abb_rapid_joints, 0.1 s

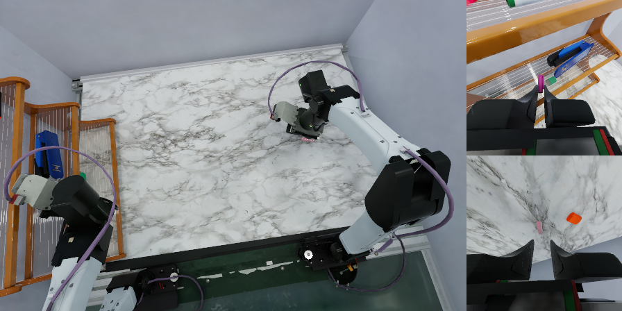R joints 5 111 85 -56 2 -61, 382 -301 73, 12 0 -99, 90 -41 11, 37. L joints -1 62 35 -1 -60 -24, 279 444 190, 44 87 -24, 89 -45 -1, 11. Camera 149 -1 766, 27 -4 -96, -16 -99 0
T_ROB_R: MoveAbsJ [5.2,110.9,85.5,-55.7,1.6,-60.5], vmax, fine, tool0;
T_ROB_R: g_MoveTo 37.2;
T_ROB_L: MoveAbsJ [-0.6,62.4,35.0,-0.7,-59.7,-24.5], vmax, fine, tool0;
T_ROB_L: g_MoveTo 11.0;

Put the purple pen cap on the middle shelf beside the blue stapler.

T_ROB_R: MoveAbsJ [4.6,112.9,83.9,-53.6,-1.0,-63.9], vmax, fine, tool0;
T_ROB_R: g_MoveTo 38.3;
T_ROB_L: MoveAbsJ [-0.2,62.6,35.3,-0.3,-59.2,-24.8], vmax, fine, tool0;
T_ROB_L: g_MoveTo 0.0;
